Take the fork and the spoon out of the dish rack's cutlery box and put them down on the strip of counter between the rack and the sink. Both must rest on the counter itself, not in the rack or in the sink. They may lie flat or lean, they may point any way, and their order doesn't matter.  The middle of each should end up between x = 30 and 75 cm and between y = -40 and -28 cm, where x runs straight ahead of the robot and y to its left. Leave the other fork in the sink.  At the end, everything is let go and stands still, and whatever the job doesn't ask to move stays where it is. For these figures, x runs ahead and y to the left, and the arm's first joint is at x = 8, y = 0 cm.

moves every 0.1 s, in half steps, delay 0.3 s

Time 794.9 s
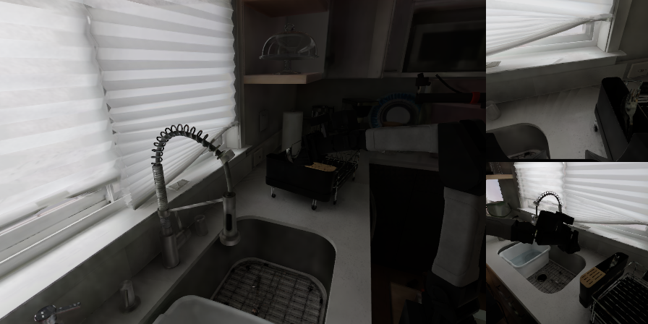C521 R546581455430533563567500574046

R512516570502504509500
R511512588503506511500
R511516567502504509500
R514518564500504508500
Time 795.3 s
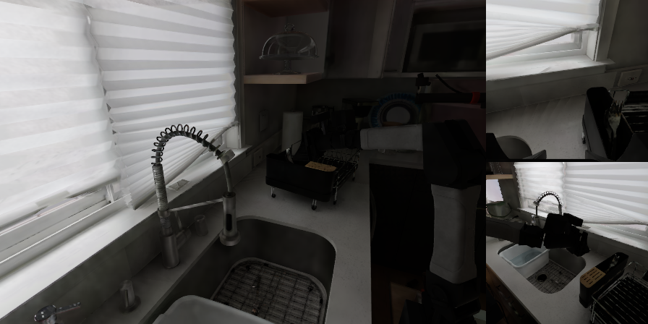C521 R548579467430527567569499573046

R511518559500504508500
R509514565502504509500
R510520561500504506500
R510526546498502506500
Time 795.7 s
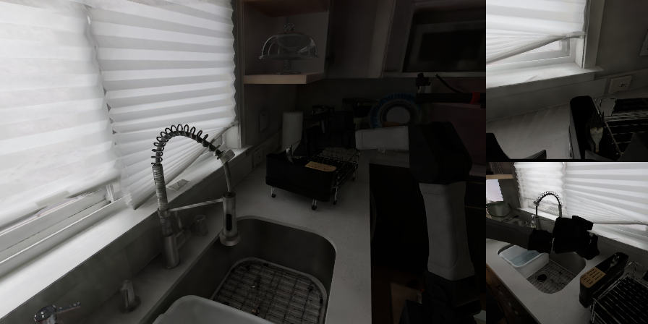C521 R550579478432521570571499570046

R507526537
R506526531496500505500
R504526530
R505528528497502503500
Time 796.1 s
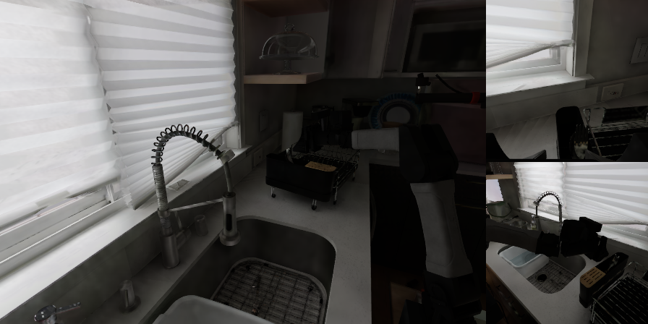C521 R551578487433517572573499568046

R507530527
R507532527495502503500
R507530529495502503500
R508530525493502502500
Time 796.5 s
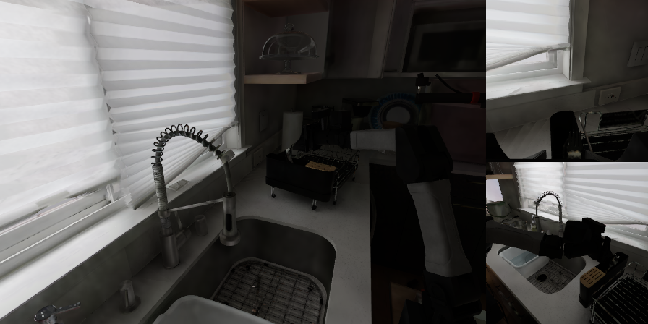C521 R552577490433514573573499568046

R505532518493502502500
R505532512493500502500
R504534509491500502500
R504536509492500500500
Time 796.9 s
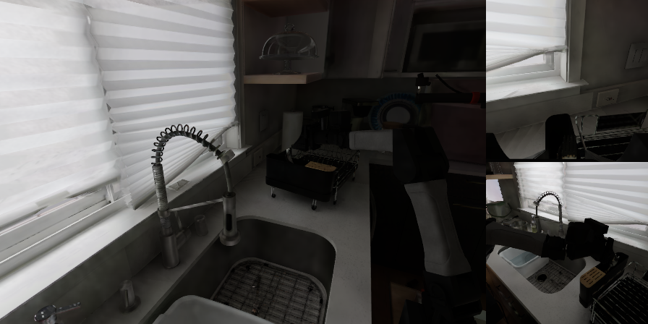C521 R552577493433513573574498567046

R504536509492500500500
R504534507492500500500
R503524505
R500510500
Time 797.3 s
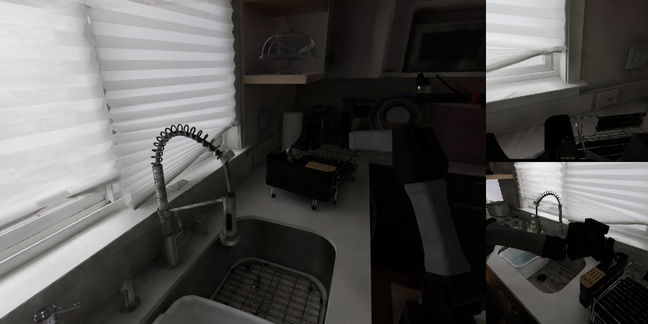C521 R552578493433513574574499567046

hold
R497496497
R499496498
R499496498
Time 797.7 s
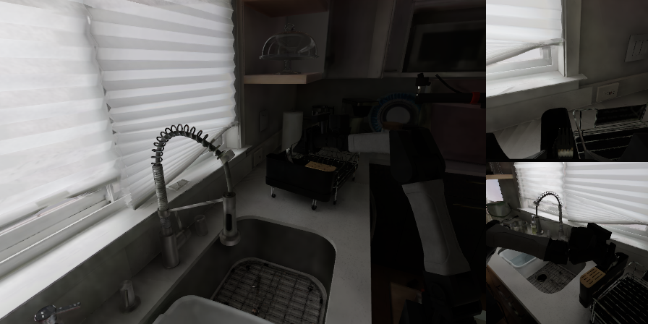C521 R553582494434515573574501567046

R499498498
hold
hold
R499496498
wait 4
R500496500
R484500512503500503500
R473504524507500504500
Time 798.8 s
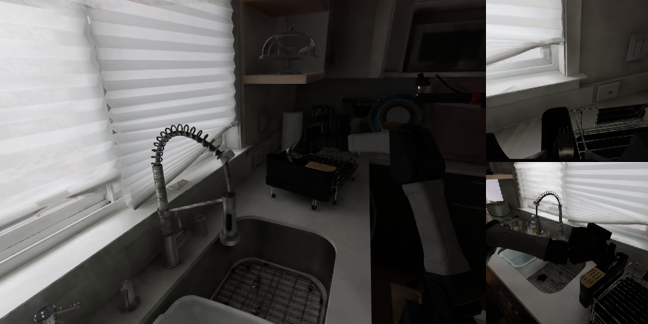C521 R553582494434515573574501567046

R469510529507500506500
R468524533505502505500
R469532531
R475528531
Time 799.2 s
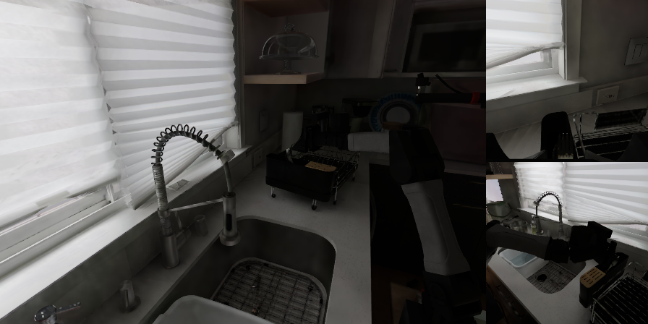C521 R552579495433513573574501567046

R482518528
R485514523
R490516520
R489522518
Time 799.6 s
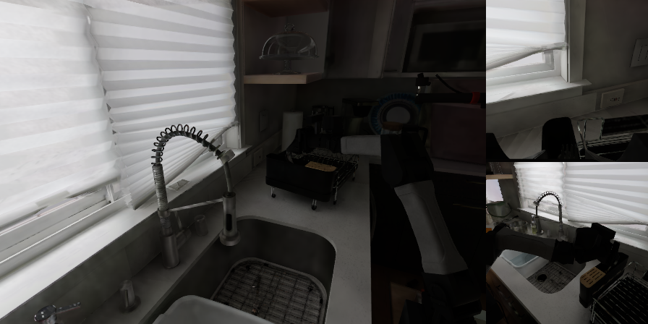C521 R547582499432511573573501568046

R488530520499502502500
R486534521
R489532518
R492526514
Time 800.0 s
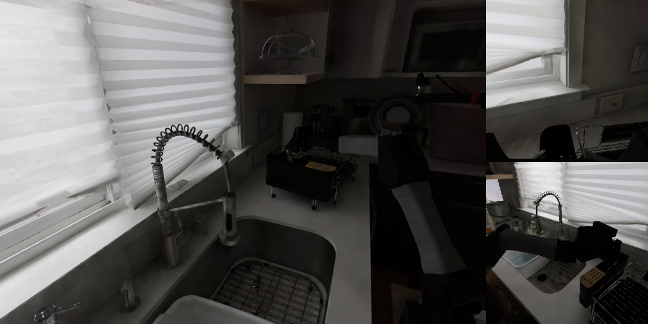C521 R546580501432509573573500568046

R495518509
R495514509
R495514509
R495514509
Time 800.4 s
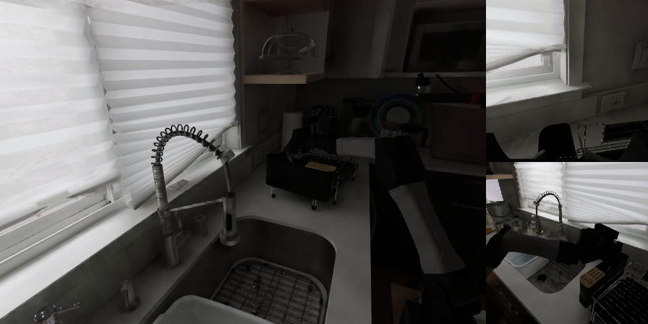C521 R545583502432510573573501568046

R496514507
R498514506
R499508504
hold
hold
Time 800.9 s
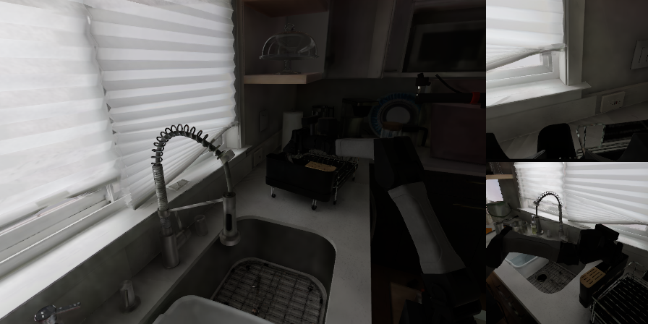C521 R544584503433509573574501568046

R500502500498500499460
R501504498498500499460
R501504498498500499468
R501504498498500499483
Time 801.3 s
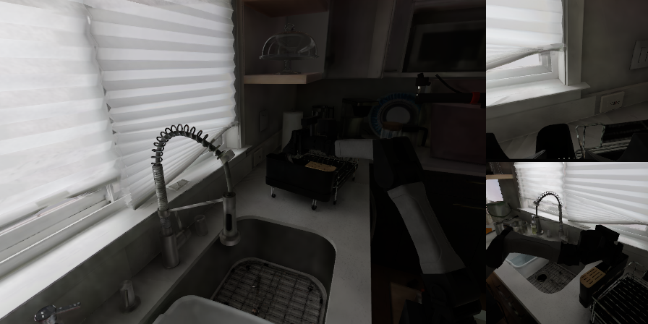C521 R544584503433509574574501567039

R501504498498500499483
R501504498498500499483
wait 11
R506488500503500497490
R510472501508502494490
R514436493515504498490
R520398487520506501490
R527352478527510507490
R522356479529508508490
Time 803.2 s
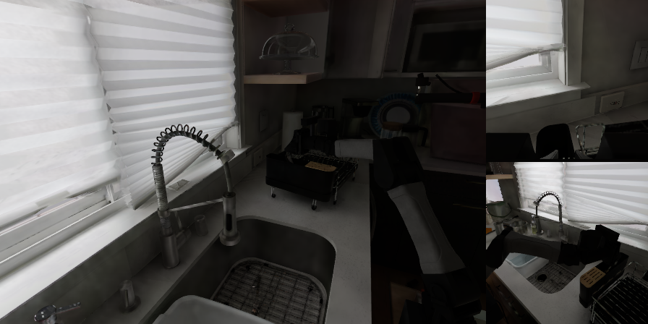C521 R544584503433509574574501567018

R522324473534510513490
R518356478530506512490
R519348468527506514490
R520332458529506516490
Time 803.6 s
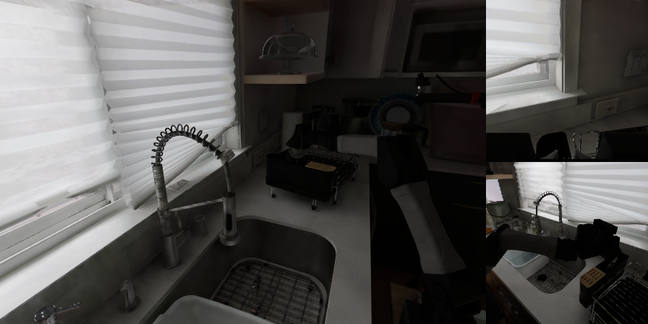C521 R546578502435507576576499565018

R515354461525506513490
R509374438515500504490
R504404418503496497490
R495432405494492490490
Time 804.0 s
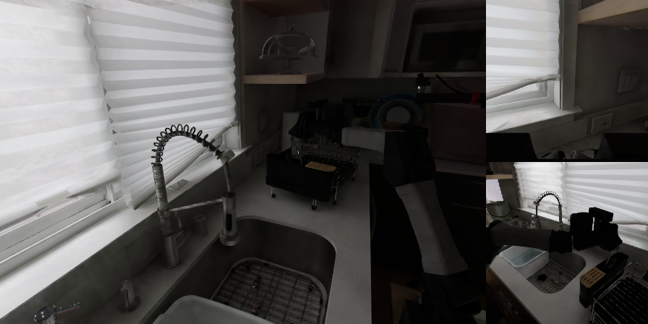C521 R547562499438498578578498562018

R488474406486486484490
R487510411481482478490
R494530432481484478490
R495554443478482475490
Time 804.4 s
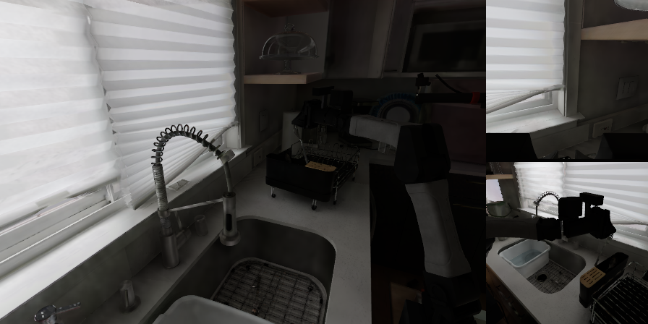C521 R548551490437499578578498563018

R496562445478482473490
R496552447484480475490
R493554448484478475490
R493554448486478475490
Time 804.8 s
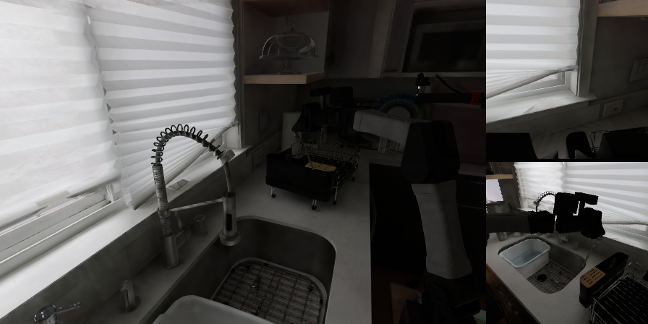C521 R547558481433516573573500568018

R494550455488478476490
R493560459486478475490
R492570462485476473490
R492574469486478475490
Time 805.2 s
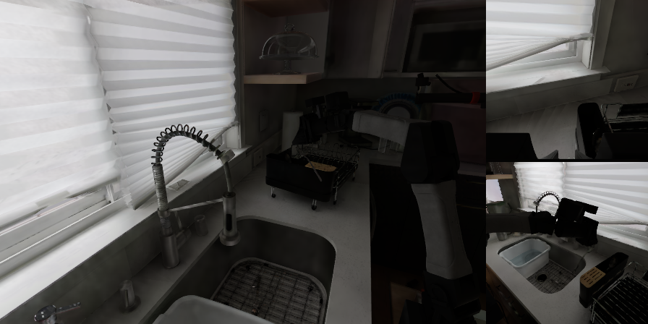C521 R546570475431533564568500573018

R493580473486478474490
R494580476486478474490
R494576478488478474490
R493576479488478474490
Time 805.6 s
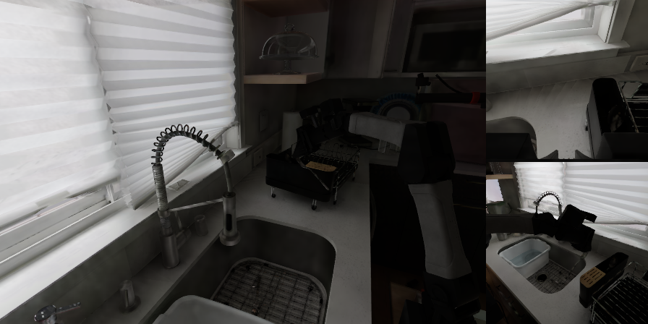C521 R546582469431548553561500579018

R495574482490478475490
R496572484493478473490
R500544494499484481490
R499546498501486482490
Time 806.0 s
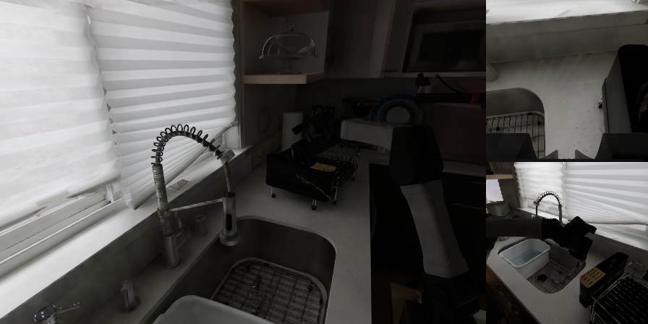C521 R545596464433562542555503584018

R500550500501486480490
R498566501500484477490
R497556503499486481490
R497562503499488481490
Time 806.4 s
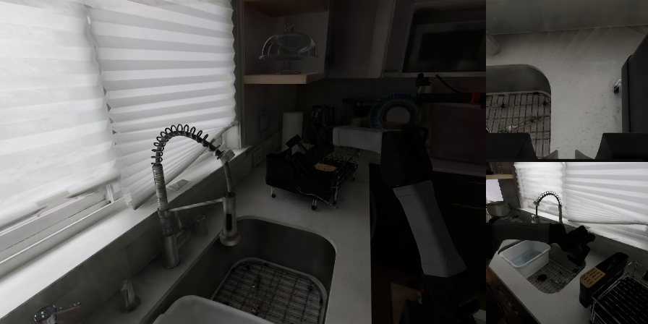C521 R545609460438573530547504588018

R498560506503488482490
R497558512505488483490
R495552511504488485490
R497552512504490486490
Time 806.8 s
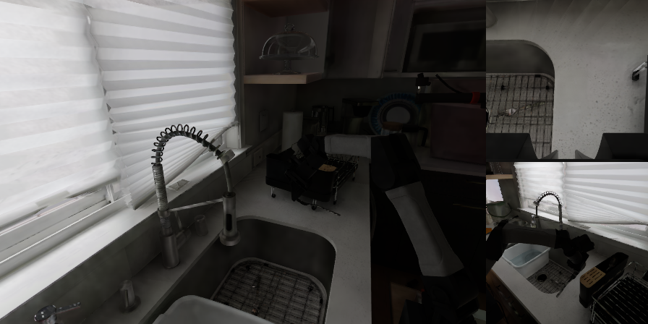C521 R545621457445581521542505591018

R498542516505494491490
R497530520508494494490
R494524521509496496490
R492522521509496496490
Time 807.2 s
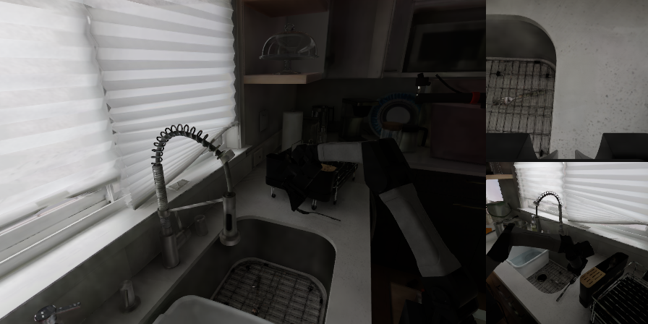C521 R545631456451586516538505592018

R490520520509494498490
R490522520509496498490
R492522521508496500490
R492520523508496500490
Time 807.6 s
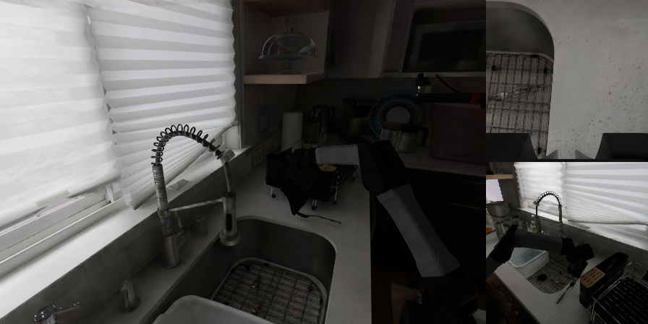C521 R546635456454588515538504592018

R492520521508496500490
R493516519508496500490
R492510521508496500490
R491504518510496503490
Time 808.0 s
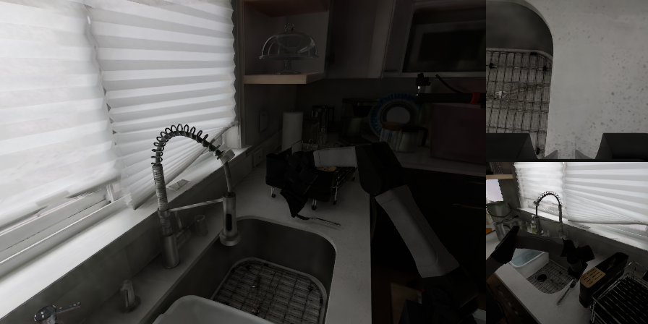C521 R545638456455588514537504593018

R491504518510496503490
R491502518510496503490
R491500518508496502490
R492500514508498502490
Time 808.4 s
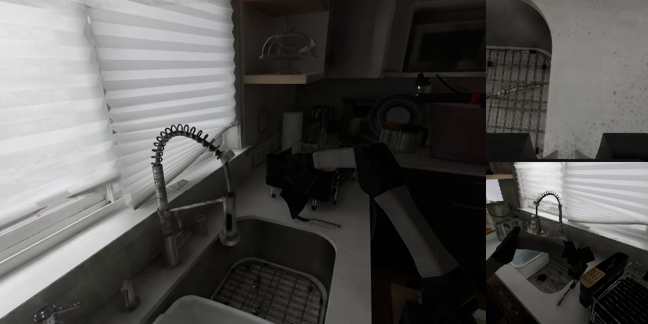C521 R546640456456589514537504593018

R495500511
R495498509
R498498506
hold
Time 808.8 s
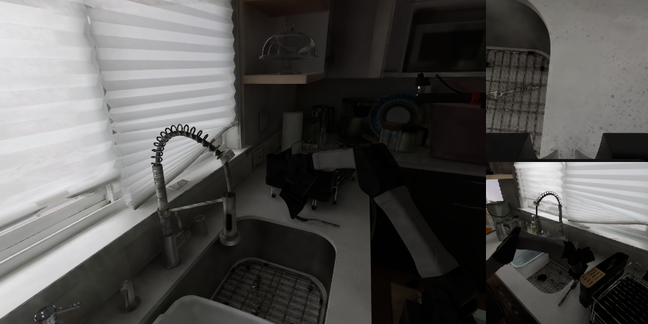C521 R545640457455588516536502593018

hold
R500498500500500500525
R500498500500500500525
R500500500500500500524
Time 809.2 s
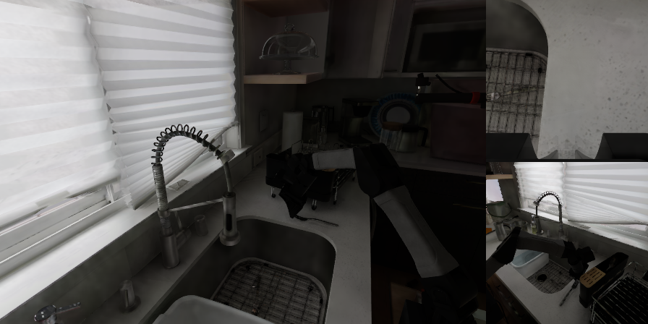C521 R545640458455588517536500593018

hold
hold
hold
hold
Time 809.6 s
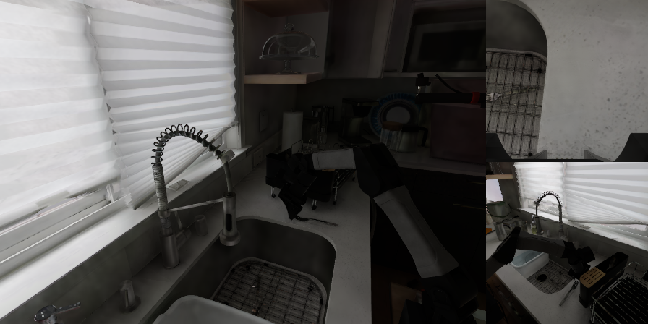C521 R544640459455588518536500593043

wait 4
R503480497498500499507
R504462495499500502507
R504424495502504509505
R503392497506508516500
R500358500513516528500
R495328505522522541500
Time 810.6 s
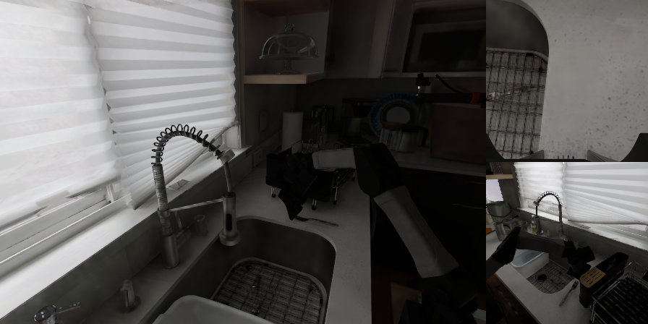C521 R545639458455588517536501593051

R496358505519518536500
R494376513521520539500
R491398516520522541500
R495406511520524543500
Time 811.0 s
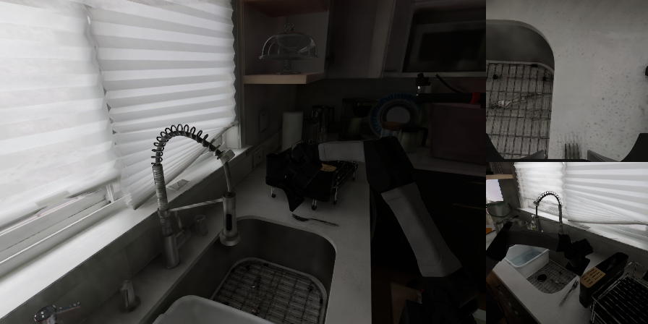C521 R545626457449583522541501591051

R495388519523526546500
R495366540532528550500
R497356551538528552500
R504362561538528550500
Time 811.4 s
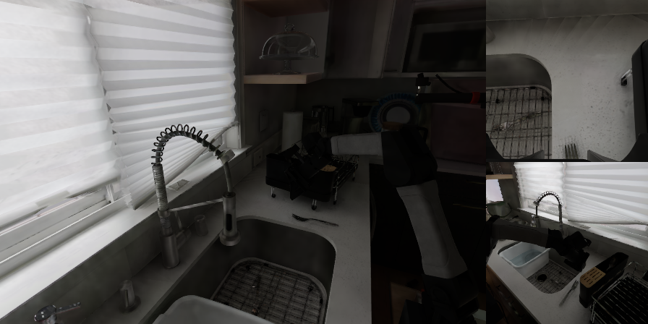C521 R544616457441574532549501587051

R509370567539526548500
R516380579537526545500
R523386585537526545500
R524402585535522539500
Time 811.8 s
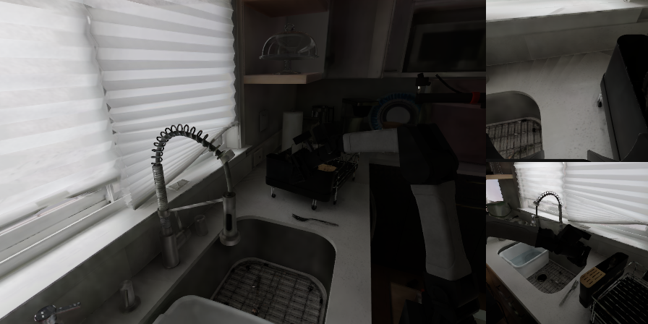C521 R545603463434556550560500580051

R522424579530518533500
R519454567522514525500
R515474558515510521500
R513478543512508516500
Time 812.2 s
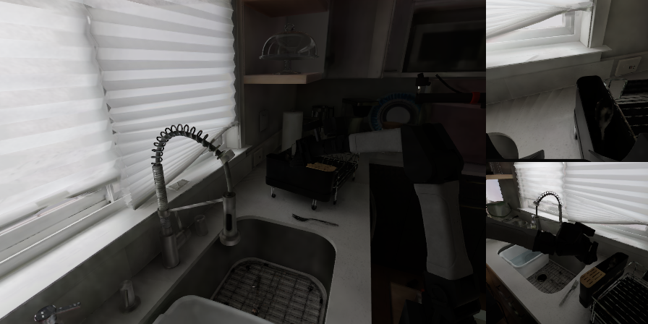C521 R548589477433531568571499570051

R513472537511506511500
R512466532514506510500
R511470530512504509500
R511478528510504509500
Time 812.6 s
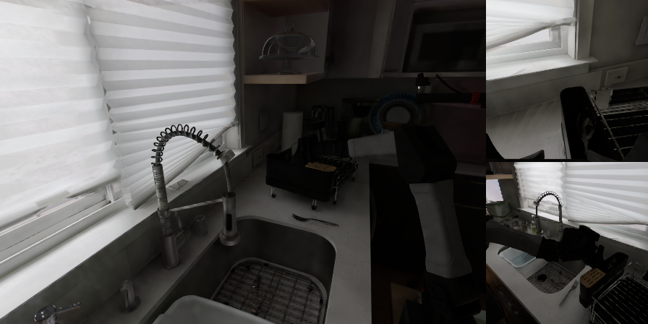C521 R550589484435523572574501567051

R513484528506504508500
R513484528507504506500
R512482526507504506500
R509478519507502506500
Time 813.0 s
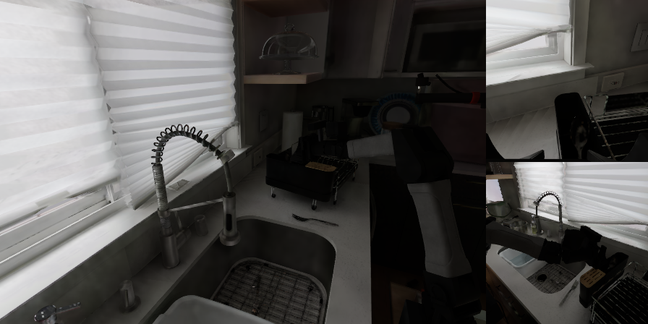C521 R550589487435519574575501566051

R509476513507502506500
R508476510505502505500
R508476510505502505500
R508478510505502505500
